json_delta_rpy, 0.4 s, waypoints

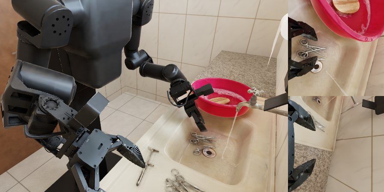R 372 -335 306, 77 22 -60, 25 -97 -2, 95. L 384 246 76, 50 25 -83, 43 -90 -1, 57. Camera 496 -549 675, -44 75 -49, 86 50 0

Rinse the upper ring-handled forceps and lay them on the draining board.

{"left": {"position": {"x": 13.0, "y": 7.6, "z": -17.4}, "rotation": {"roll": -0.4, "pitch": 0.0, "yaw": 1.0}, "grip": 0.38}}
